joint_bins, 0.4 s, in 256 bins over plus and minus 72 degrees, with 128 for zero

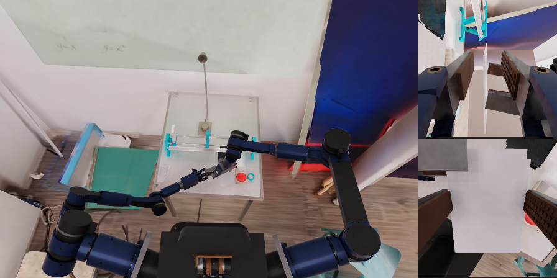R joints -1 76 -73 86 66 47, 413 -58 106, 16 8 -98, 47 -88 1, 71. L joints 50 72 -77 -77 -43 -67, 431 -15 104, 47 -88 -2, 0 -2 100, 30. Camera -89 18 1334, 50 0 -87, 1 -100 1

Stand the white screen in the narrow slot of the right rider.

128 128 128 128 128 128 231 128 128 129 129 128 126 50
